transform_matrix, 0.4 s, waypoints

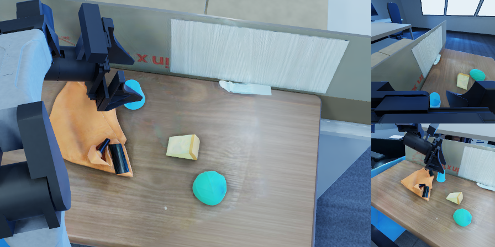R 441 26 69, 35 -83 -43, -92 -39 0, 74. Camera 43 -140 823, 40 7 -91, 17 -99 0
matrix: 0.165 -0.921 0.352 0.441 -0.401 -0.389 -0.829 0.026 0.901 -0.005 -0.434 0.069; gripper: 0.074

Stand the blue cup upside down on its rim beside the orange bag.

matrix: 0.230 -0.845 0.483 0.418 -0.372 -0.535 -0.759 0.024 0.899 -0.005 -0.437 0.113
